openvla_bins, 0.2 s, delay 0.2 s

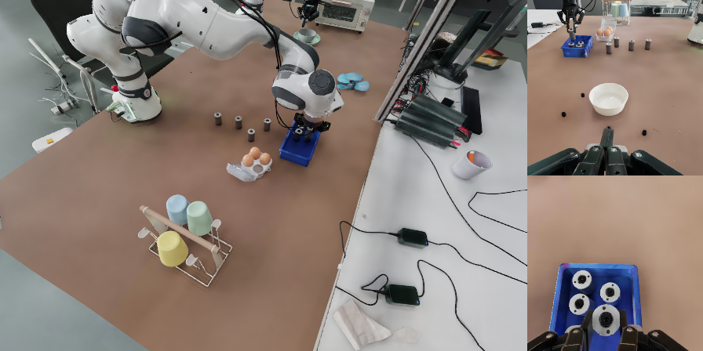R 188 -188 954, 12 13 98, 93 34 -16, 31. L 220 -832 1298, -35 93 -8, -93 -33 16, 0. Camera 769, 6 -58 -82

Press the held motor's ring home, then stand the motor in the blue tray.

128 133 135 128 128 128 0 128 128 128 129 129 128 1
